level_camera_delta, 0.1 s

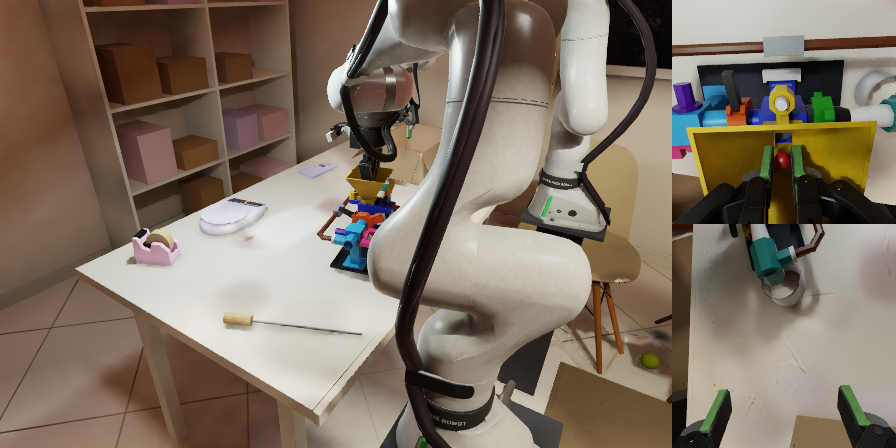R 196 436 1380, -3 85 -53, -80 29 52, 86. L 88 452 1047, -1 100 1, 35 -1 94, 14. Camera 642, 0 48 88, 100 1 0

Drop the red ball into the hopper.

R500500500500500500500 L501499499499500500513
